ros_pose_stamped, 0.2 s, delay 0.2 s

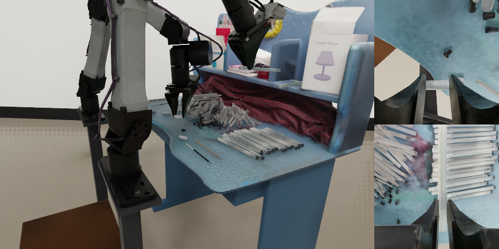R 373 -179 214, 54 -5 -84, -5 -100 2, 9. L 229 -40 54, 5 -5 -100, 72 -69 7, 25. Camera -100 -725 291, 43 83 -34, 89 -46 0
right_pose: {position: {x: 0.3733, y: -0.1793, z: 0.2140}, orientation: {x: 0.959, y: -0.020, z: 0.284, w: 0.019}}
right_gripper: {position: 0.0087}
left_pose: {position: {x: 0.2287, y: -0.0398, z: 0.0543}, orientation: {x: 0.920, y: 0.391, z: 0.012, w: 0.031}}
left_gripper: {position: 0.0251}

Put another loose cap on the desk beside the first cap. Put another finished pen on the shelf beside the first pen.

right_pose: {position: {x: 0.4598, y: -0.1775, z: 0.2230}, orientation: {x: 0.929, y: -0.005, z: 0.371, w: -0.011}}
right_gripper: {position: 0.0000}
left_pose: {position: {x: 0.2250, y: -0.0700, z: 0.0357}, orientation: {x: 0.921, y: 0.388, z: 0.008, w: 0.026}}
left_gripper: {position: 0.0000}
